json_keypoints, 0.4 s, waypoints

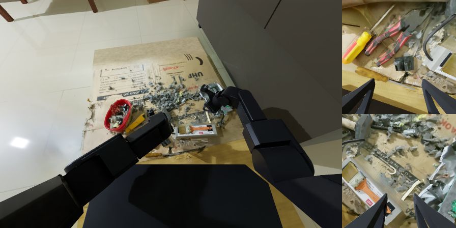R 617 -162 142, 27 32 -91, 76 -65 0, 42. L 467 90 104, 3 2 -100, 47 -88 0, 75. Base. Camera 220 26 745, 50 1 -86, 0 -100 -1
{"right": {"points": [584.9, -199.4, 251.2, 593.2, -141.6, 141.9, 640.1, -181.4, 141.8]}, "left": {"points": [463.7, 87.8, 224.2, 489.6, 48.0, 104.2, 444.9, 131.5, 104.3]}, "base": [0.0, 0.0, 0.000]}

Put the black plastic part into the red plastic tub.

{"right": {"points": [585.2, -199.5, 251.2, 593.6, -141.6, 142.0, 640.7, -181.6, 141.9]}, "left": {"points": [464.2, 79.7, 215.3, 491.5, 40.7, 95.0, 442.8, 124.1, 95.6]}}
